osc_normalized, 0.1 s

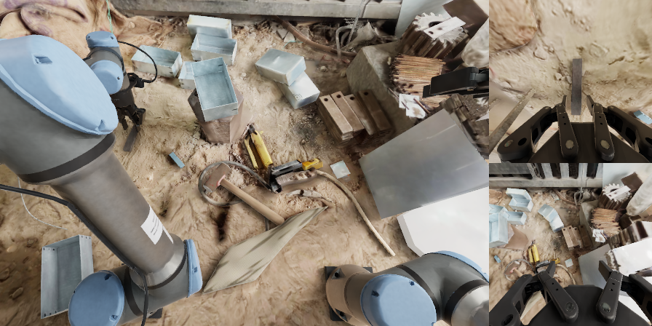R 372 -365 429, 49 1 -87, 0 -100 -1, 87. L 535 438 33, -32 9 -94, -16 -99 -4, 44. Camera 85 9 754, 40 0 -92, 1 -100 0

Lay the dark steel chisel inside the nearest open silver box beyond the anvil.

[0.000, 0.000, 0.000, 0.000, 0.000, 0.000, -1.00, -0.001, 0.001, -0.008, 0.000, 0.000, 0.000, -0.01]
